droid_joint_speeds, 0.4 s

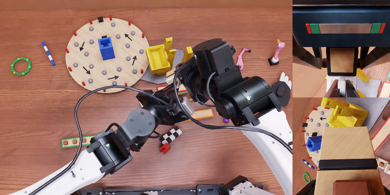R joints 28 78 84 -58 1 77, 314 -94 297, 55 26 -79, -58 -56 -59, 49. L joints -55 73 46 15 -17 35, 281 -61 296, 78 -60 -19, -57 -55 -61, 5. Camera 48 24 895, 32 -2 -95, -3 -100 1

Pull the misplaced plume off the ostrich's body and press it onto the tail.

[-0.12, 0.05, 0.07, -0.11, -0.30, -0.11, 0.45, 0.00, 0.00, 0.00, 0.00, 0.00, 0.00, 1.00]
